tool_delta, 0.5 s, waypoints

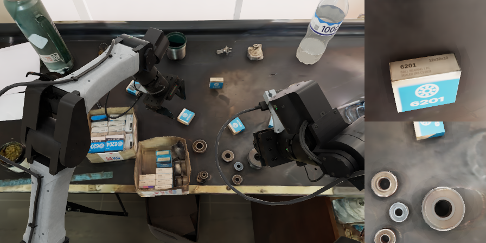R 174 517 241, -13 87 48, 96 -1 28, 59. L -38 646 415, 45 89 -7, 50 -19 84, 67. Camera 708, -3 87 49, 100 3 0

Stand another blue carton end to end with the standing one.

R504499497502501499501 L490503500500498500501
